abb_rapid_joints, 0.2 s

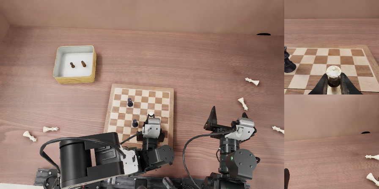R joints -8 0 1 -2 -3 3, 245 -281 188, 99 -12 -4, -12 -99 -7, 96. L joints -74 113 33 44 -72 -33, 249 -21 79, 98 2 -18, 2 -100 0, 16. Camera 2 -6 809, 42 3 -90, 7 -100 0
T_ROB_R: MoveAbsJ [-8.3,0.3,0.8,-2.3,-2.9,2.7], vmax, fine, tool0;
T_ROB_R: g_MoveTo 96.3;
T_ROB_L: MoveAbsJ [-74.4,112.7,32.9,44.4,-71.6,-32.7], vmax, fine, tool0;
T_ROB_L: g_MoveTo 15.7;

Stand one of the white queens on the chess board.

T_ROB_L: MoveAbsJ [-74.5,114.9,32.6,45.6,-71.5,-34.0], vmax, fine, tool0;
T_ROB_L: g_MoveTo 0.0;
